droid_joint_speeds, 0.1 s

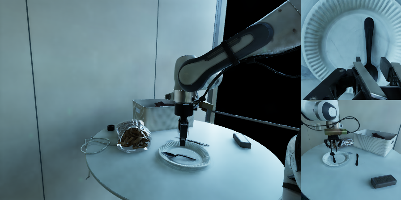R joints 13 -27 -16 -148 -9 120 -38, 384 -27 75, -4 0 -100, -65 76 3, 36. Camera 23 467 343, 75 -64 -16, -65 -76 4

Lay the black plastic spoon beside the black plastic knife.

[0.02, -0.02, 0.05, -0.03, -0.02, -0.01, 0.05, 0.59]
